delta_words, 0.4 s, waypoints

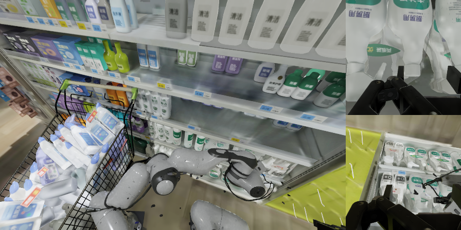R 577 680 56, 8 91 40, -98 0 18, 88. L 463 910 460, 23 54 81, -96 -1 27, 68. Camera 1134, -1 73 68, 100 1 0

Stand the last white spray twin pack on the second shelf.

R right 0 tipaway 0 open 1 L left 33 up 39 near 4 tipnear 1 ccw 1 tipright 1
